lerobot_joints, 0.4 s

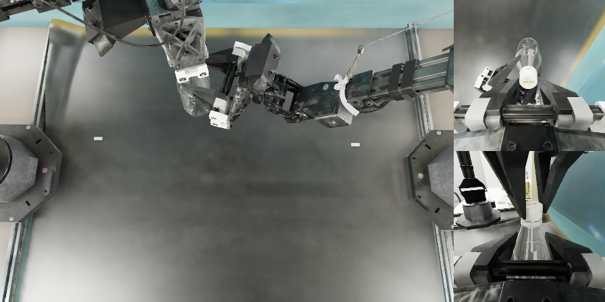R joints -17 26 28 1 -54 0, 164 75 157, 29 96 -2, 96 -29 0, 47. L joints 23 13 -8 0 85 -173, 165 76 209, 0 -1 -100, 96 28 0, 29. Camera -134 0 704, 27 1 -96, 2 -100 -1
{"right_j1.pos": -16.5, "right_j2.pos": 26.5, "right_j3.pos": 28.5, "right_j4.pos": 0.6, "right_j5.pos": -53.6, "right_j6.pos": -0.2, "right_grip.pos": 69, "left_j1.pos": 22.9, "left_j2.pos": 12.7, "left_j3.pos": -8.0, "left_j4.pos": -0.4, "left_j5.pos": 84.9, "left_j6.pos": -172.8, "left_grip.pos": 43}

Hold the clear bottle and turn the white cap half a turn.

{"right_j1.pos": -16.5, "right_j2.pos": 26.5, "right_j3.pos": 28.5, "right_j4.pos": 0.5, "right_j5.pos": -53.6, "right_j6.pos": -0.2, "right_grip.pos": 94, "left_j1.pos": 22.8, "left_j2.pos": 12.7, "left_j3.pos": -7.8, "left_j4.pos": -0.2, "left_j5.pos": 84.9, "left_j6.pos": -172.9, "left_grip.pos": 68}
